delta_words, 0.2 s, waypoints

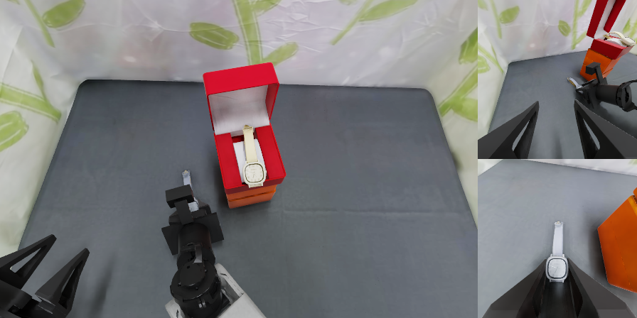R -100 538 110, -22 66 72, 96 0 29, 34. L -252 383 15, 32 40 86, 94 0 -35, 57. Base. Camera 552, 0 92 39, 100 -1 0

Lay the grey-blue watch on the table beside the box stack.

R right 2 tipaway 0 open 20 L right 0 open 1 B500500500
